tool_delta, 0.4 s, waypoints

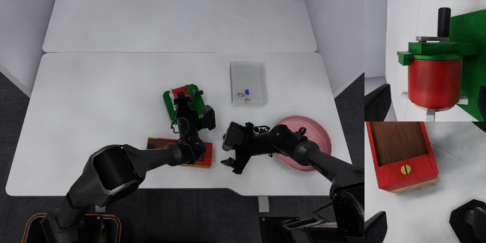R 150 789 252, -47 87 16, 33 0 94, 86. L 3 774 407, -11 46 88, 15 88 -44, 86. Camera 876, 0 91 41, 100 0 0

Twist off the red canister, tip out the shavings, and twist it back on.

R500500500500500500501 L502501497499501498501
